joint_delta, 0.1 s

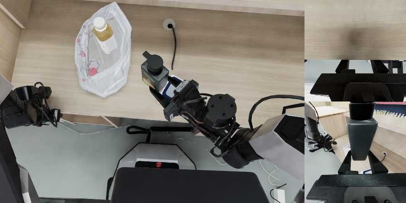R joints 49 113 -33 -79 -1 -13, 337 11 279, 66 73 -19, 74 -67 0, 43. L joints 18 138 -39 -35 -8 20, 305 424 -39, 21 0 -98, -6 -100 -2, 51. Camera 156 26 837, 23 1 -97, 2 -100 0

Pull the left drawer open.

R500500500500500500457 L493526475505502494460
